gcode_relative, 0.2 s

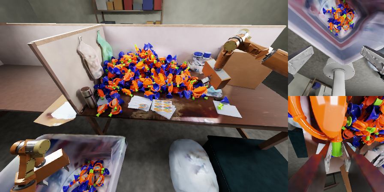R 928 -419 232, 30 -20 -93, 95 18 27, 14. L 515 458 -59, -12 1 -99, 65 -75 -9, 84. Base. Camera 401 -1 601, 76 0 -65, 0 -100 0

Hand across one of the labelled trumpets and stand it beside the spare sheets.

T1 G91 G1 X6.0 Y-11.6 Z-10.3 A-4.9 B-2.1 C1.0 S0.0
